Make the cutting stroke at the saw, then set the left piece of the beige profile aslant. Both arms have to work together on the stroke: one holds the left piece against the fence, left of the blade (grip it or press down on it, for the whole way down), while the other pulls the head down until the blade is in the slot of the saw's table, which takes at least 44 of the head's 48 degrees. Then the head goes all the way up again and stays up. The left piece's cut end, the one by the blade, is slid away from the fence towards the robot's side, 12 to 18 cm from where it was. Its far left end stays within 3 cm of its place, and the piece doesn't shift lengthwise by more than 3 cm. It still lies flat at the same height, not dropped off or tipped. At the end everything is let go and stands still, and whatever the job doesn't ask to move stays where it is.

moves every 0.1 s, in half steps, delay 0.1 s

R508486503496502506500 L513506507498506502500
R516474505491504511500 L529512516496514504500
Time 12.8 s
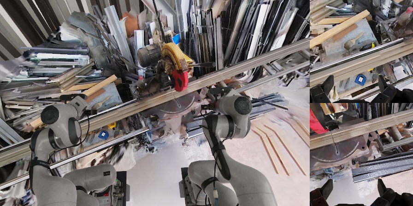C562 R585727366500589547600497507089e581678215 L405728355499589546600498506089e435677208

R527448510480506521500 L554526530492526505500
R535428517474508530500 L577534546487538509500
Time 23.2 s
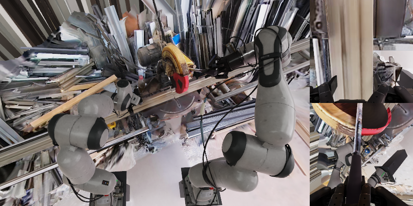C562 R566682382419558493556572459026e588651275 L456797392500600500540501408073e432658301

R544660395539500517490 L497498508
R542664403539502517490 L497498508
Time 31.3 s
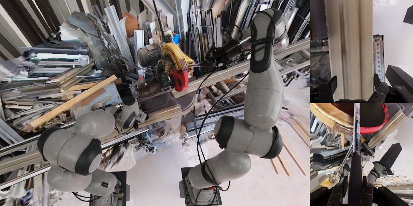C562 R562672391424563483562561450043e584652295 L467796363500600501532501405073e431651282

R510486505502504504540 L500510500498496500516
R518480505502504504537 L500508500498496500516
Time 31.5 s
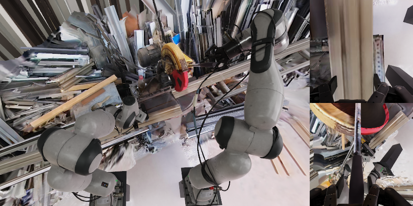C562 R562671391424563484561561450060e584652295 L467796363500600501532501405073e431651282

R535468509502504504529 L500506502498496500516
R549456512502504504520 L500502502498496500510
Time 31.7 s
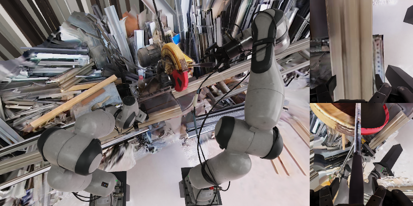C562 R563670392423562485561562450077e584652295 L467796363500600501532501405087e431651282

R563448515500502504511 L500486502
R571448520 L500470502
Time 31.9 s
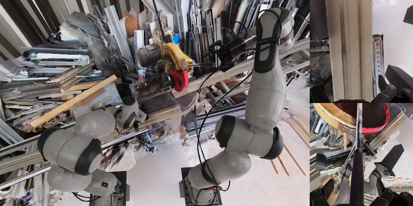C562 R566666391422561486559564450089e584653297 L467796363500600501532501405089e431651282

R570454526 L494438500
R568462527 L490410493
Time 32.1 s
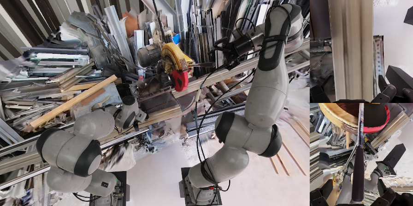C562 R571661391421559487557565450089e585654302 L467793363500600501532501405089e430651279

R556474526496500494500 L483388491
R546482524497500492500 L477376490
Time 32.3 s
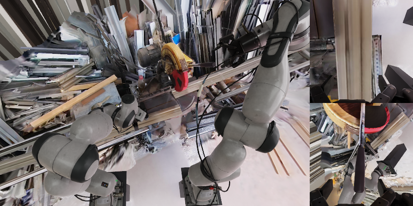C562 R575658392420559487557566451089e586656307 L467786363500600501533501406089e428650273

R531492518495500492500 L475390490
R521496514494500494500 L475406492
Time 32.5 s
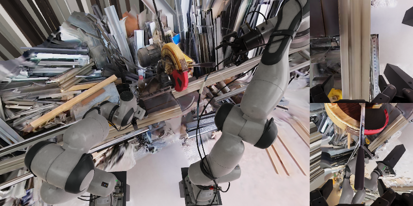C562 R577657394421560487558566451089e587658310 L465777362499600502534502406089e426650266

R513498509494500494500 L480442494
R510500507494502496500 L488470499494502500500
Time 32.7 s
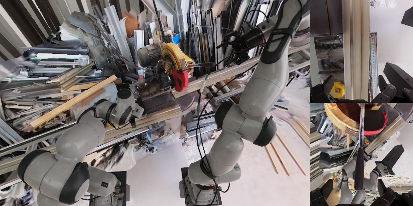C562 R578657394422561486559565451089e588659312 L464771361499600503534503406089e424650260

R510498505494502498500 L494492502494502500500
R510498503 L496502504492502499500
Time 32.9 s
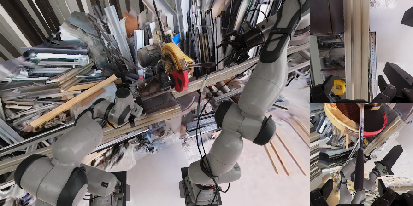C562 R578657395422561486559564451089e588659313 L463769361500600503534503406089e423650259

R510498503 L496504504492502499500
R510498503 L496504504492502499500
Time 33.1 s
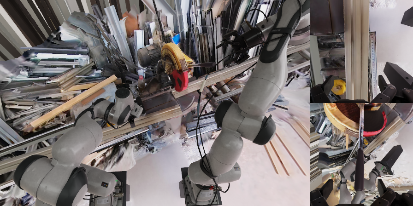C562 R578657395422561486559564451089e588659313 L463769361500600503534503406089e423650258

R510498503 L496504506492502499500
R510498501 L498504506492502499500
R510498501 L498504506492502499500
R508498501 L498504506492502499500
R508498501 L498504506494502500500
R508498501 L498504506494502500500
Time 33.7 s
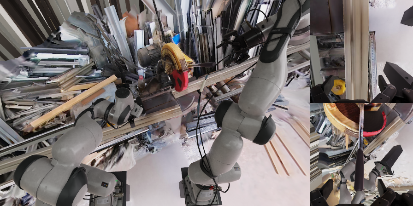C562 R578658395422561486559564451089e588659313 L463769360500600502534502406089e423650258

R508498501 L497504508494500500500
R508498501 L497504508494500500500
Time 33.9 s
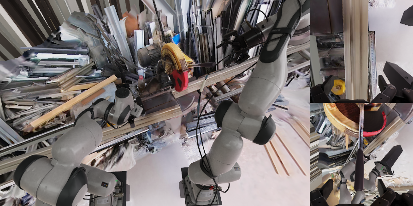C562 R578657395422561486559564451089e588659313 L463769360500600502534502406089e423650258

R508498503 L497504508
R506498502 L497502508
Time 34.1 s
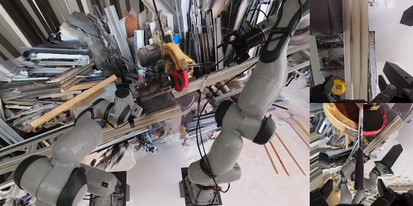C562 R579657395422561485559564450089e589660314 L463769360500600502534502406089e423650258

R504500502 L499502508
L499502508
